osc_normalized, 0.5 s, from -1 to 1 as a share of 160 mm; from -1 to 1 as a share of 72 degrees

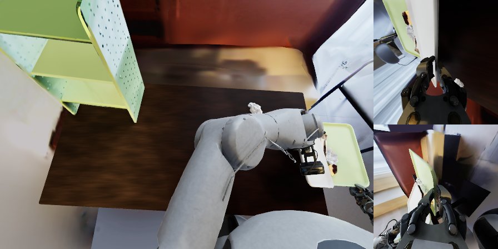R 238 -554 -20, 87 -5 -49, -49 0 -87, 5. L 368 -250 116, 3 -48 -87, -4 87 -49, 5. Camera 138 215 866, 39 -2 -92, 1 -100 3

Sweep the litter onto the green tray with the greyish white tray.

[0.000, 0.000, 0.000, 0.000, 0.000, 0.000, 1.00, 0.118, 0.642, 0.211, -0.001, 0.000, -0.009, 1.00]
